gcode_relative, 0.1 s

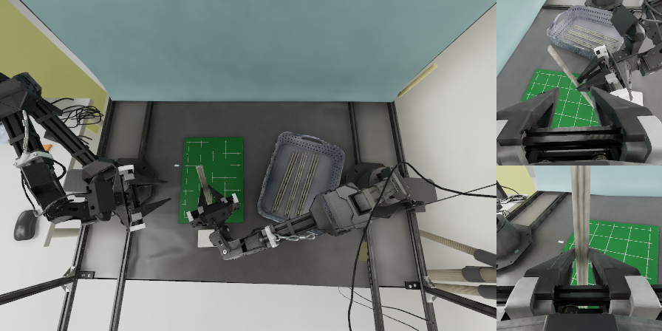R -33 134 141, 86 44 -27, 41 -90 -15, 17. L -61 213 269, 31 -83 -47, -95 -29 -13, 39. Camera -141 -5 809, 27 1 -96, 2 -100 0

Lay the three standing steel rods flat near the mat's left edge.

T1 G91 G1 X4.2 Y5.1 Z-3.9 A0.0 B4.0 C0.5 S10.7
T2 G91 G1 X0.0 Y0.0 Z0.0 A0.0 B0.0 C0.0 S40.2
